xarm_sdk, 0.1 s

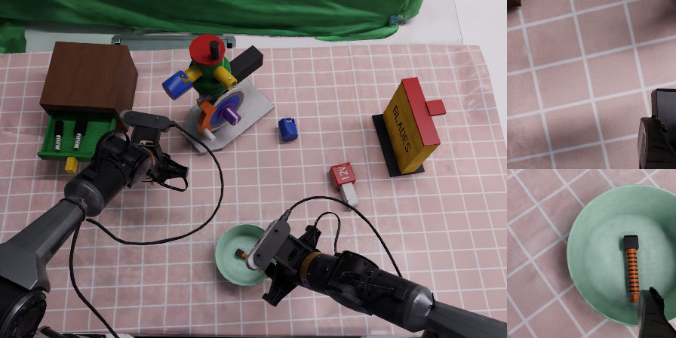R 164 -42 102, 29 45 -84, 84 -54 -1, 30. L 345 178 84, 36 -3 -93, -17 -98 -3, 13. Camera 10 -3 912, 37 -1 -93, 1 -100 1
right.set_servo_cartesian([163.9, -41.5, 101.8, -179.6, -32.4, 56.8])
right.set_gripper_position(255)
left.set_servo_cartesian([345.4, 178.4, 84.1, -177.9, -20.9, -10.8])
left.set_gripper_position(114)

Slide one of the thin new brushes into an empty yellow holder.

right.set_servo_cartesian([188.8, -68.1, 114.9, -180.7, -33.6, 51.0])
right.set_gripper_position(254)
left.set_servo_cartesian([334.5, 139.3, 58.2, -177.1, -19.6, -12.1])
left.set_gripper_position(0)
